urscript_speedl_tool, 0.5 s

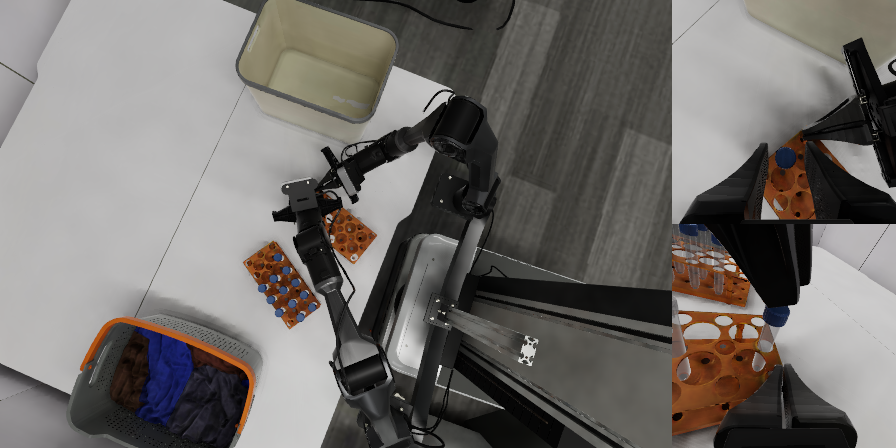R -34 962 216, -83 40 -38, -51 -28 81, 0. L -63 900 178, -13 81 57, 98 1 20, 31. Camera 1033, 1 99 12, 100 -1 0

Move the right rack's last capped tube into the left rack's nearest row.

speedl(in_tool([-0.001, 0.000, 0.000, 0.00, 0.00, 0.00]), a=5) # right
rq_move(255) # right
speedl(in_tool([-0.026, -0.001, 0.034, 0.00, 0.00, 0.00]), a=5) # left
rq_move(178) # left
